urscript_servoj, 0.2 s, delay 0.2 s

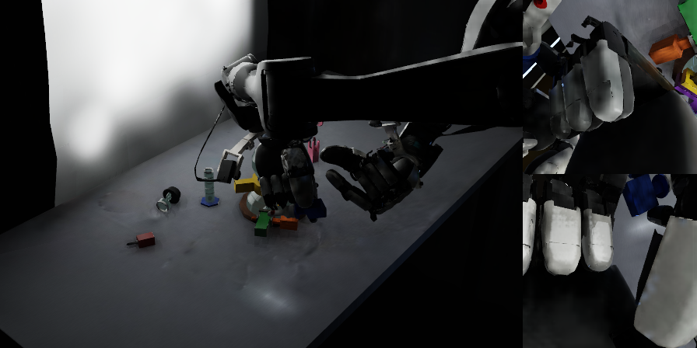R joints -49 -88 61 -63 43 -163, 287 138 185, 71 70 -7, 70 -70 11, 35, tips 43 104 69, 46 43 75, 27 74 5, 40 74 -9, 51 73 -27. L joints 17 -76 85 156 -80 -96, 289 193 128, -99 4 -13, 9 -50 -86, 34, tips 35 -103 70, 35 -42 72, 12 -75 5, 24 -76 -10, 38 -77 -26. Camera -248 942 737, 56 -66 -51, -76 -65 0
servoj([-0.8544, -1.5369, 1.0714, -1.0922, 0.7519, -2.8501]) # right
rq_move(162) # right
set_thumb([0.043, 0.104, 0.069]) # right
set_index([0.046, 0.043, 0.075]) # right
set_middle([0.027, 0.074, 0.005]) # right
set_ring([0.040, 0.074, -0.009]) # right
set_little([0.051, 0.073, -0.027]) # right
servoj([0.2948, -1.3303, 1.4818, 2.7185, -1.3895, -1.6709]) # left
rq_move(163) # left
set_thumb([0.035, -0.103, 0.070]) # left
set_index([0.035, -0.042, 0.072]) # left
set_middle([0.012, -0.075, 0.005]) # left
set_ring([0.024, -0.076, -0.010]) # left
set_little([0.038, -0.077, -0.026]) # left

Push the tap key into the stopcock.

servoj([-0.8218, -1.5621, 1.0955, -1.1371, 0.7231, -2.8367]) # right
rq_move(171) # right
set_index([0.046, 0.042, 0.075]) # right
rq_move(255) # left
